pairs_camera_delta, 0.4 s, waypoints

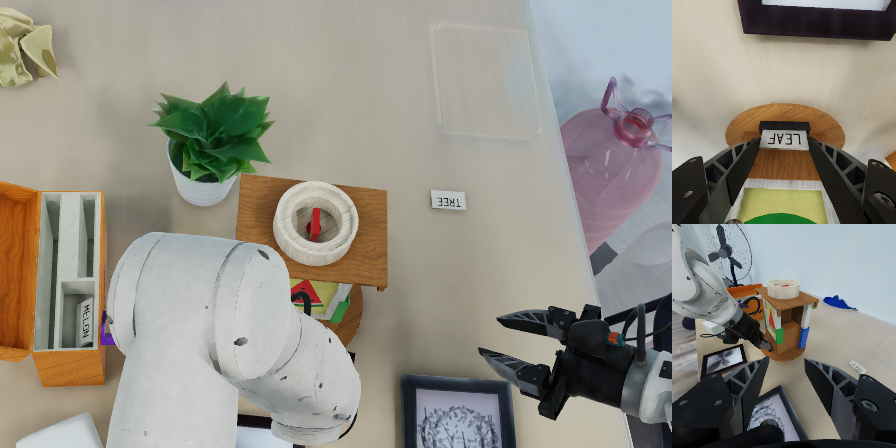R 195 139 1047, -83 -22 51, 49 -73 48, 45. L -62 156 1185, -15 -7 99, -98 -9 -15, 55. Camera 1170, 19 -46 -87

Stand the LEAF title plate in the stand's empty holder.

R: position x=+0 y=+0 z=+0 grip=+1 | L: position x=+0 y=+1 z=+1 grip=+13
